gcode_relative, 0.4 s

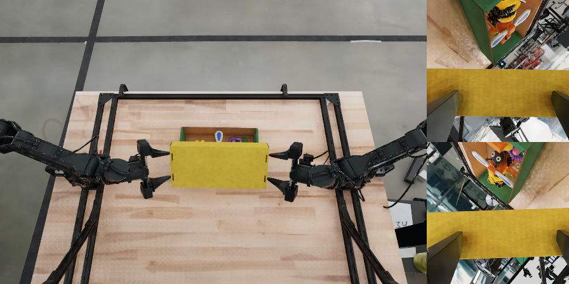R 9 -168 150, 34 87 -35, -74 2 -68, 80. L 16 170 149, 30 -89 -35, 74 -1 67, 79. Camera -301 6 1047, 41 1 -91, 0 -100 -1

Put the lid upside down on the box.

T1 G91 G1 X18.7 Y-0.3 Z-6.0 A-0.8 B5.8 C-0.7 S80.4
T2 G91 G1 X18.2 Y0.2 Z-6.2 A1.0 B5.4 C0.6 S80.4
